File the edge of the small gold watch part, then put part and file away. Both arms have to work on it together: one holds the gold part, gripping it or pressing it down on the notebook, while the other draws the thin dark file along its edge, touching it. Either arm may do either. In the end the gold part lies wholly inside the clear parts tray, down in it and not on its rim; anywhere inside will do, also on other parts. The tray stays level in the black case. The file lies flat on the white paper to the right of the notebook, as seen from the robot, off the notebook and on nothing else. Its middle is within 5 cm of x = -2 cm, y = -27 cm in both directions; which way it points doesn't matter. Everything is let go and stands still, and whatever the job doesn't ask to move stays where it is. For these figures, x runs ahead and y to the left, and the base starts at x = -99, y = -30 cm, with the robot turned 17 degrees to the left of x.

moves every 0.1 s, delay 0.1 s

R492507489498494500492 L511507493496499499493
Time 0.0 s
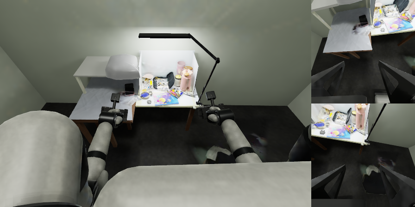C547 R578657385508567574598481506089e576603267 L444658379487568572598518500089e457602264

R484516476496488500492 L522513486492499499492
R483517473495487500500 L525512486492500498495
R484523468494487500493 L529514485491500497492
R482522468494486500492 L526515483490499498492e520505500
R483517473495487500500 L527513486491499498500e521505501
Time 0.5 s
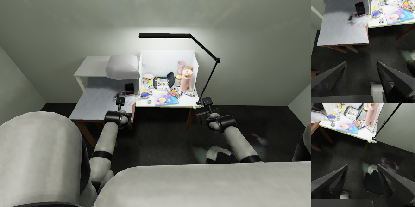C547 R571662376495570571595482524076e581603261 L452664373487578561599516500076e460603264

R484517473495486500493 L530515485492500497493
R482517471496485500493 L528516484491500498493
R484517472496487500500 L526517483490499498500
R484519471495487499492 L527517482490499498492e523502503
R482518471495485499492 L528516483490499498492e525502503
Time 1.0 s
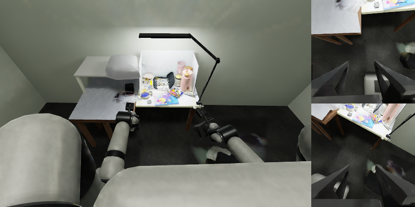C547 R563670363480575563588485546065e588601255 L464671366489587548599512500065e469604266

R483515473496486500496 L528516484491499497495
R484517472495487499492 L526517483490499498492
R483518470495486499492 L525517482490499499492
R482516472496486500500 L525514485491500498500
R486517472496487500493 L524512487492500498493e523496506
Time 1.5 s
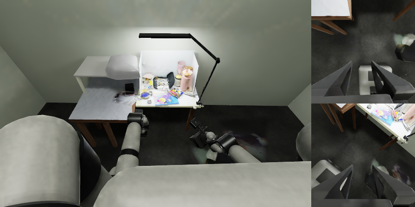C547 R553678350466579551573488567050e593599252 L479680357494595531600506501050e480604269

R484518470495486500492 L525515484490499499493e527495508
R485519470494487499495 L530514485491498496500
R486518470495487499492 L526515483490499498492
R485517472495486499492 L520514485491499500492
R487517473495487499500 L521513485491499499500
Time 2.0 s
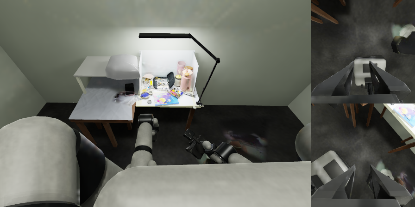C547 R546685337457582538558493581036e595597251 L491687349497599516600503501037e489602272

R494511483497492499500 L512503497496499499500
R496507488498494500493 L508501500498500500492e513492508
R494508486498493500493 L507504498497500500492e514492509
R493510484497493499500 L515506495496500498500
R496509486497494499500 L514504497497500498500
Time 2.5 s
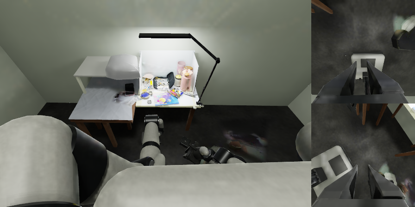C547 R541689330453584528547497588027e596596252 L497691344498600505600502503026e494598277

R497506490498495500500 L506501501499500500500
R497505491499496500500 L503500503500500501500
R496505490498496499500 L503502501499500501500
R497506489498496499500 L503502500498500501500
R498506490498496499500 L503501502
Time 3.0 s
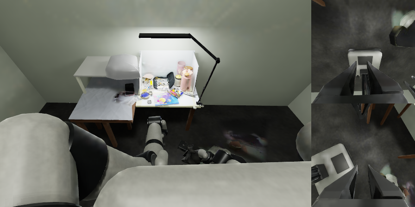C547 R539691326452584523541498591027e595596252 L502694341501600499600499503026e496596280

R499506492498496500500 L503499504500500500500
R499503494499497500500 L500499504
R501502496 L498499504
R500501497 L498498505e504499500
R500502496 L498499504
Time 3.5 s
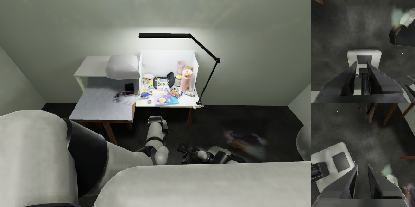C547 R539693324451585521539499592027e595596252 L502694341501600498600499503026e496594282

R501502496 L501498504
R501501497 L500499502
R500501498 L498500501
R500501498
hold
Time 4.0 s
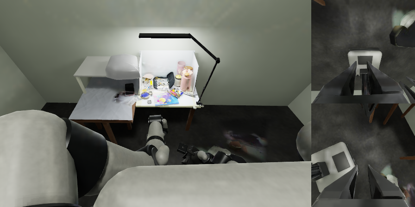C547 R539693324451585521538499592027e595596252 L502694342500600499600500504026e497594282

hold
hold
hold
B505500501
B510500500
B515500500
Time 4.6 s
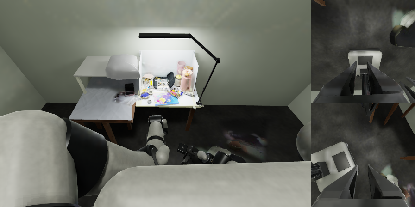C547 R539693324451585521538499592027e595596252 L502694342500600499600500503026e497594283

B518500499
B519500499
B519500499
B519500499
B519500500
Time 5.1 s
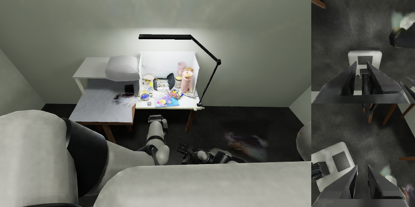C547 R539693324451585521538499592027e595596252 L502693342500600500600500503026e497594282

B519500499
B519500499
B519500499
B519500499
B519499499
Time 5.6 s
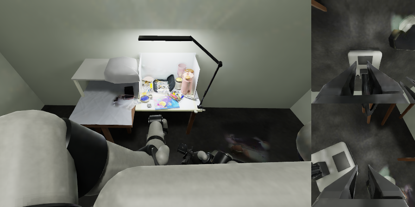C547 R539693324451585521538499592027e595596252 L502693342500600500600500503026e497594282

B519499499
B519499499
B519499499
B519499499
B520499499
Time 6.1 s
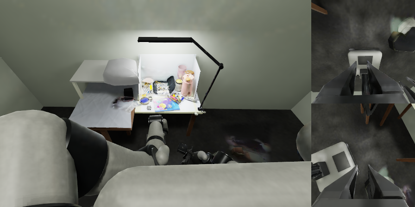C547 R539693324451585521538499592027e595596252 L502693342500600500600500503026e497594282

B520499499
B520499499
B519499499
B519499499
B519499499
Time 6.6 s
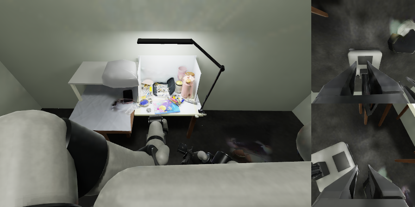C547 R539693324451585521538499592027e595596252 L502693342500600500600500503026e497594282

B519499499
B519499499
B519499499
B519499499
B519499499
